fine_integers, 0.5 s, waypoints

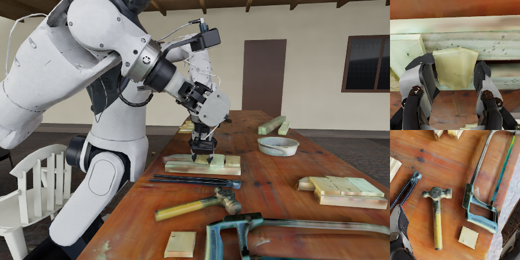R 360 -436 260, 75 33 -57, 40 -92 -1, 120. L 314 -93 42, 0 14 -99, -100 4 0, 47. Camera 365 -869 318, -10 97 -21, 100 10 0
35962,-43568,25971,-25667,-5234,-13371,12020,31363,-9273,4220,-21031,21957,1508,4697

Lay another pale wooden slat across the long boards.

35962,-43567,25971,-25667,-5234,-13371,12020,30659,-6288,8537,-21316,21694,1596,5142
